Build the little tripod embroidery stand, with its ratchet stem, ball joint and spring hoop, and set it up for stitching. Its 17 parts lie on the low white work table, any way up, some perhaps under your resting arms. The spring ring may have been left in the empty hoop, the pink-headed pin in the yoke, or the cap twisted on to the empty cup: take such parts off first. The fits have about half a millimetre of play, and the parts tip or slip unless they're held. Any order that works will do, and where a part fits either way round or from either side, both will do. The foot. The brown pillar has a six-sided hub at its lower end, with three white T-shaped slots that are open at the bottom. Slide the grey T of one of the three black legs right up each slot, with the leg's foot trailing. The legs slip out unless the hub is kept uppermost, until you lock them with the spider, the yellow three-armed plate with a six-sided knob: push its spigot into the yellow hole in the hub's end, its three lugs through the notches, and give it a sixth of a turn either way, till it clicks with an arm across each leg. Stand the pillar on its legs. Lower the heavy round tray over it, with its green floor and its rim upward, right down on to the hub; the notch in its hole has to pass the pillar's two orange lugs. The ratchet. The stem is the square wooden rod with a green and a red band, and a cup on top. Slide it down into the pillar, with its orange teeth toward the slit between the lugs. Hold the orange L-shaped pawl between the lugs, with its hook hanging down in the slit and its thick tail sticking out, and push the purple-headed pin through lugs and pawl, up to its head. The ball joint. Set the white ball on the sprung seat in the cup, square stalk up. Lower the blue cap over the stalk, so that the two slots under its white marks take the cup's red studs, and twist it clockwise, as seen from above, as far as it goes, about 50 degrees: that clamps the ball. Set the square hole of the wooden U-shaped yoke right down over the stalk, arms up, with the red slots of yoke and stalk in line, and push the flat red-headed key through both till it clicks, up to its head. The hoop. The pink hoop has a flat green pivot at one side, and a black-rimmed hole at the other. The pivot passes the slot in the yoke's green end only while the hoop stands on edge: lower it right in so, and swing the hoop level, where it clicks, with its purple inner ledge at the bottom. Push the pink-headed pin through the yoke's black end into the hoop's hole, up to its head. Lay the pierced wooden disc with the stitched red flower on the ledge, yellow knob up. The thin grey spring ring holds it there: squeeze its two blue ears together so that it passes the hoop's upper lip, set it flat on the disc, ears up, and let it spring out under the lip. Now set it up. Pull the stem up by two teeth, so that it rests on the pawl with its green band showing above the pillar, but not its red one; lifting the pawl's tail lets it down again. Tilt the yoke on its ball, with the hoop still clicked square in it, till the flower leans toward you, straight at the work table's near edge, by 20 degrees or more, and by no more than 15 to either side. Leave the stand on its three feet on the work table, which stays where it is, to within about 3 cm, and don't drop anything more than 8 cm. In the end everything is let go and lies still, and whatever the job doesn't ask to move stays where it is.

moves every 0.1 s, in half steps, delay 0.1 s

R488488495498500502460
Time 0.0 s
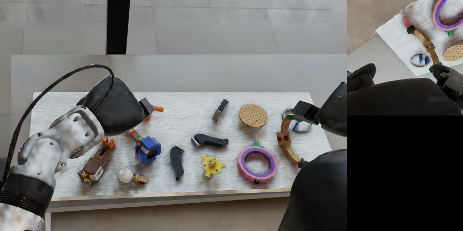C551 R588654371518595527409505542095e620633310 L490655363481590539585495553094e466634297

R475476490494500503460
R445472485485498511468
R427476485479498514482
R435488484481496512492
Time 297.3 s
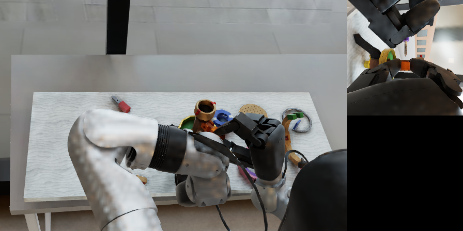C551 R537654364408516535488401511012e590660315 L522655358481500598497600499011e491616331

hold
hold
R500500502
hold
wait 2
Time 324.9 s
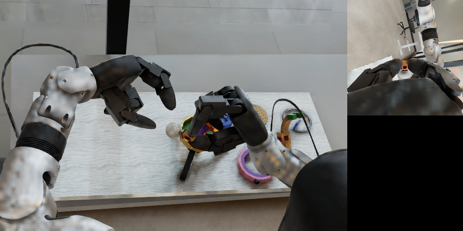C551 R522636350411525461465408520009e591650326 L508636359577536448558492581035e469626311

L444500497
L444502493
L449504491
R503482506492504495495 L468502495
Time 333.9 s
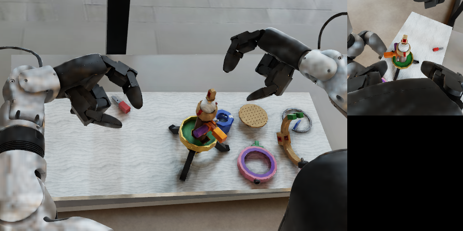C551 R545637381438571466444491582058e599621335 L497636358578536448558492581036e469626311

R507532517527476472505
R505534514525478472505
R505536514525478472505
R505536514525478472505
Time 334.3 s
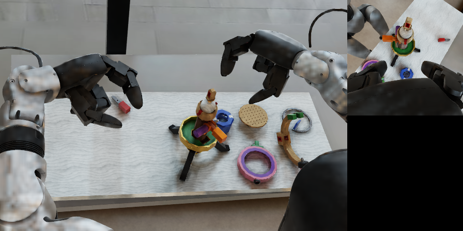C551 R545643383455584470432489572059e597621336 L497636358578536448558492581036e469626311

R505538514527476472505
R503540514527476472505
R503542514527478472505
R503544514525478472505
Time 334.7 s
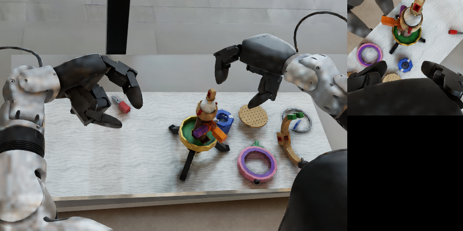C551 R545649386473594479420490560059e594623337 L497636358578536448558492581036e469626311

R503548514525478472505
R503552514525478472505
R503554514522480476505
R505552511518484480505
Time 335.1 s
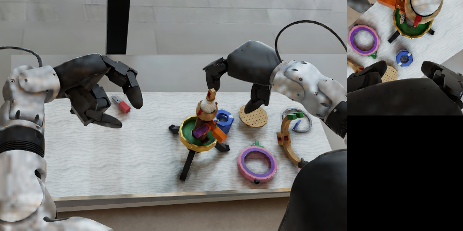C551 R545658388490599492412495547059e591624338 L497636358578536448558492581036e469626311

R507546509514488483505
R507538507511492487500
R506532505507496493500
R504528500503498494500
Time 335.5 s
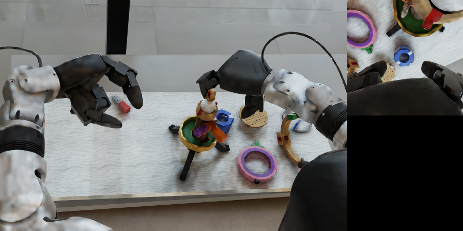C551 R545664389498600499409498541060e588626339 L497636358578536448558492581036e469626311

R504524500
R504522500
R504524500
R504524500500500498500
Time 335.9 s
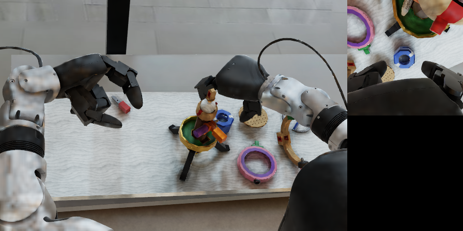C551 R545667389499600500408499540060e587628338 L497636358578536448558492581036e469626311

R504520500
R504514498
R502510498
R502506498
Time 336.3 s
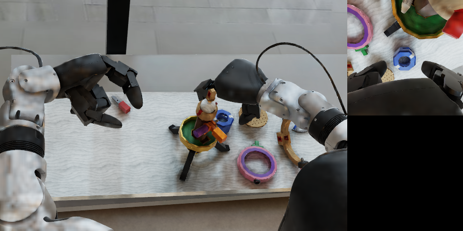C551 R545669389499600500408499540060e586629338 L497636358578536448558492581036e469626311

R502506500
R502506498
R504506498
R502504498
hold
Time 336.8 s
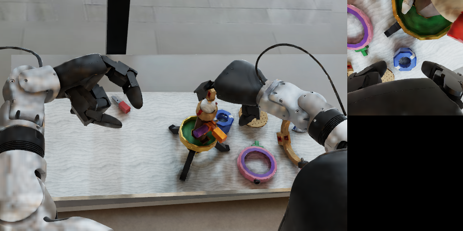C551 R545670389500600500408500540060e586629338 L497636358578536448558492581036e469626311

hold
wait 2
R500512500
R500526502
R502528502
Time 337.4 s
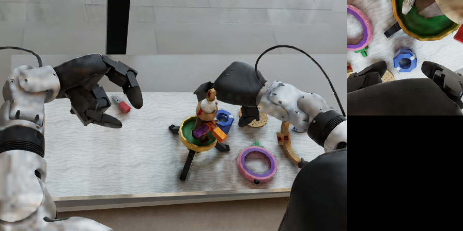C551 R545672389499600500409500540060e585630338 L497636358578536448558492581036e469626311

R504524502
R504518500
R500516498
R500510498
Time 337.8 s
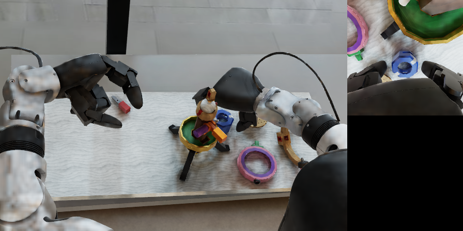C551 R545675389499600500409500541060e583632338 L497636358578536448558492581036e469626311

R500508500500498500500
R500506500
R500504498
R500502498498498500460
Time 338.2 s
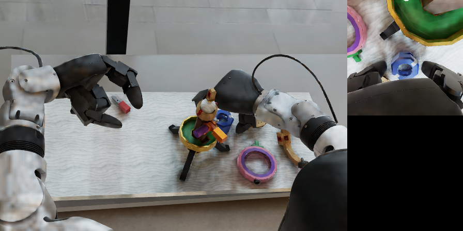C551 R546676389499600500409499540060e582632338 L497636358578536448558492581036e469626311

R498502498498498500460
R500502500500500500460
R500498500500500500460
R498498500500500500460
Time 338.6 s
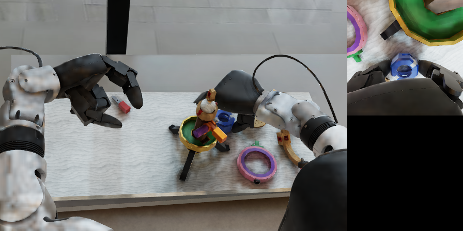C551 R545676389499600500408499540044e582632338 L497636358578536448558492581036e469626311

R500500500500500500460
R500490500
R500478500
R498460498
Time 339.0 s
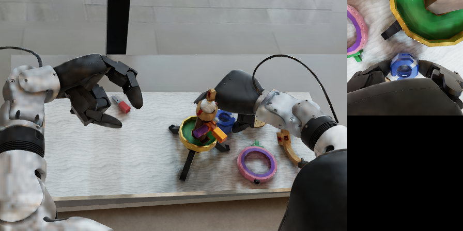C551 R546676389501600500408501540044e583631338 L497636358578536448558492581036e469626311

R492446499
R488458499
R488476499
R492490499
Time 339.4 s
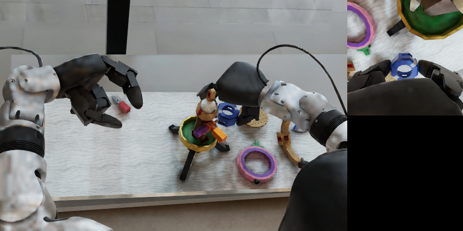C551 R546670389501600500408501539044e586629338 L497636358578536448558492581036e469626311

R494490501
R496490504
R498492504
R498494502
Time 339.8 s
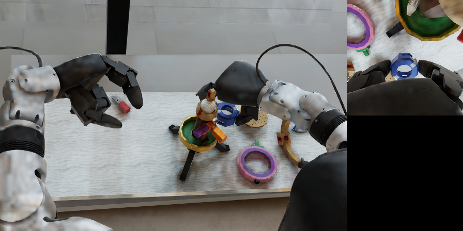C551 R546669389500600500408501540043e587629338 L497636358578536448558492581036e469626311

R498496500
R498496500
hold
hold
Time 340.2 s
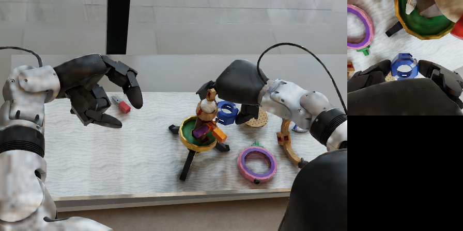C551 R546669389499600500408499540043e586627339 L497636358578536448558492581036e469626311

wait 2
Re491472507
Re479446510
R504508498
R514520497494504495490
R510506505
